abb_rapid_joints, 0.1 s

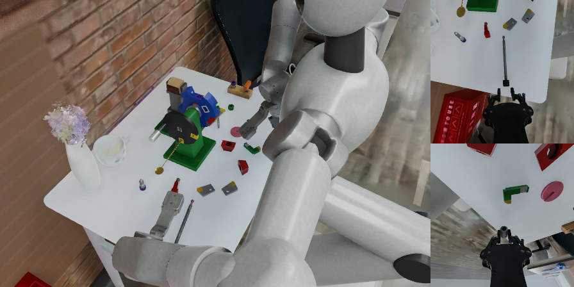R joints 92 36 -132 -132 138 47 -64, 160 -191 55, -7 -26 -96, 88 -47 6, 20. L joints -33 97 75 -105 -30 -5 -40, 259 361 60, 17 -46 -87, -97 -23 -7, 29. Camera -76 710 983, 32 -60 -73, -88 -47 0
T_ROB_R: MoveAbsJ [91.9,36.3,-132.4,-132.3,138.0,47.4,-63.7], vmax, fine, tool0;
T_ROB_R: g_MoveTo 20.0;
T_ROB_L: MoveAbsJ [-33.1,97.1,74.7,-105.2,-29.5,-5.3,-39.8], vmax, fine, tool0;
T_ROB_L: g_MoveTo 29.4;

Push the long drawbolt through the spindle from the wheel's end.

T_ROB_R: g_MoveTo 0.0;
T_ROB_L: MoveAbsJ [-32.8,97.2,75.0,-104.8,-29.0,-5.8,-39.8], vmax, fine, tool0;
T_ROB_L: g_MoveTo 30.9;
